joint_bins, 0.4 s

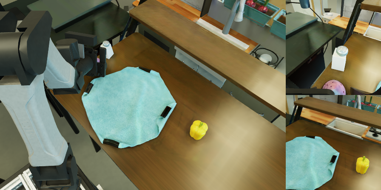R joints 50 110 34 50 15 7, 299 299 20, 75 50 -43, 56 -83 1, 69. Camera 68 -212 619, 37 41 -83, 74 -67 0

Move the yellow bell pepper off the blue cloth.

129 100 124 102 129 129 255
